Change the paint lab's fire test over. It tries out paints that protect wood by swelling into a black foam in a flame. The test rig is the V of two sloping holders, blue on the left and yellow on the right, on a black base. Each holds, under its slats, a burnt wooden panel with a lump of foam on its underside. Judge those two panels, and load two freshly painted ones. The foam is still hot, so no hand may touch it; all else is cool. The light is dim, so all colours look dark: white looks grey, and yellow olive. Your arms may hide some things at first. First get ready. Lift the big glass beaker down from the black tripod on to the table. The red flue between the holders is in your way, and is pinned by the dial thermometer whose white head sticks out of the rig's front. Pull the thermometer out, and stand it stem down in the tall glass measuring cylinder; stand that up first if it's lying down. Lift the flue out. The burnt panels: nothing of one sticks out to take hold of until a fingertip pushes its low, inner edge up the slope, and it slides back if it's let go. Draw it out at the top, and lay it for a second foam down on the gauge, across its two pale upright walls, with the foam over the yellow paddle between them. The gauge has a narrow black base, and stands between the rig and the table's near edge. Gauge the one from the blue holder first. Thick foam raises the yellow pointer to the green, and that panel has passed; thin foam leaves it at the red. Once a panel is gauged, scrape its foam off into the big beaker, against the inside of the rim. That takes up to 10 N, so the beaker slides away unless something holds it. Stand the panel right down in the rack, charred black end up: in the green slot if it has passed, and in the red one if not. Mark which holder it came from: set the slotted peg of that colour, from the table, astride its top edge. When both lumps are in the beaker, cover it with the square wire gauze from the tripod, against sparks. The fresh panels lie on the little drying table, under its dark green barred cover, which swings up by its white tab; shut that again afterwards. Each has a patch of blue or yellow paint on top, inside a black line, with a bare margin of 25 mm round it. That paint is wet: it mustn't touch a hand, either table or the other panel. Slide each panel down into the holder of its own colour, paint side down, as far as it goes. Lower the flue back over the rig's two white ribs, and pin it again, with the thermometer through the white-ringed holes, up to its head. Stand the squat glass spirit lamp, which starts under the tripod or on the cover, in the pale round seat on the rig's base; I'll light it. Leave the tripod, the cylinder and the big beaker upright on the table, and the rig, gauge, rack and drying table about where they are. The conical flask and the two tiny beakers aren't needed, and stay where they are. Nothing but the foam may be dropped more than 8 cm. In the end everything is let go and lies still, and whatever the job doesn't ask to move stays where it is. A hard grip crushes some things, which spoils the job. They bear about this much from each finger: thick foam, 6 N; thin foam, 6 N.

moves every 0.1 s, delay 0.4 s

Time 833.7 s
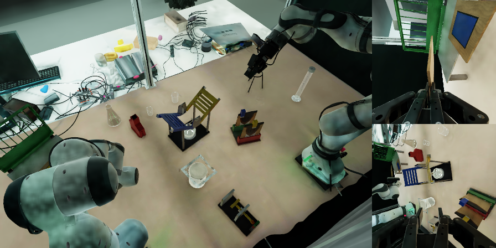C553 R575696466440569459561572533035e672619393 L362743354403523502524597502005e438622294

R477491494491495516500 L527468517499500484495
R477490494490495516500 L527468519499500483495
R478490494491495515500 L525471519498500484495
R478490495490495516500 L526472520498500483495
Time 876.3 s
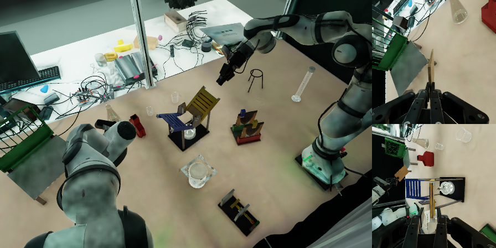C553 R544719479436557448544582537029e657627432 L403729382448582523585549519006e456620264

L530476515503497474495
L531476515503497473495
L531476514503497473495
L531475514503497473495
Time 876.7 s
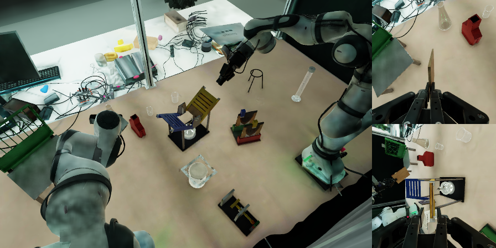C553 R544719479436557448544582537029e657627432 L412724385471592526594523524006e452620259

L531475514503497473495
L531475514502497473495
L531474515502497472495
L530474515503497472495
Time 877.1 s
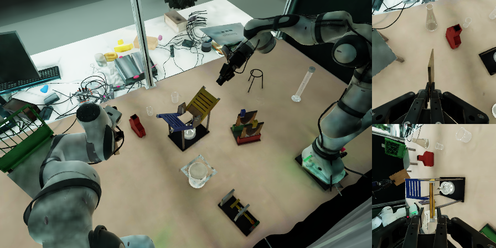C553 R544719479436557448544582537029e657627432 L421719387494595529596497529006e447620256

L530473515503497472495
L530473515503497472495
L530473515503497472495
L530472515504497473495
